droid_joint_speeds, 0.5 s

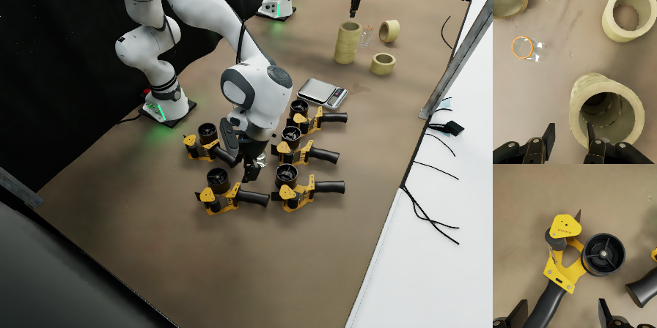R joints -9 19 -6 -115 -19 122 128, 521 -735 147, -23 -26 -94, -75 66 0, 81. L joints -10 7 -18 -121 4 127 -50, 505 278 215, 0 0 -100, 35 -94 0, 40. Camera 851 -1134 867, -37 48 -80, 84 54 -6

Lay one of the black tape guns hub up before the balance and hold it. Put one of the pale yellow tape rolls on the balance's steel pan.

[0.00, 0.31, -0.11, 0.32, 0.14, -0.24, 0.42, 0.10, 0.00, 0.00, 0.00, 0.00, 0.00, 0.00, 0.00, 0.55]
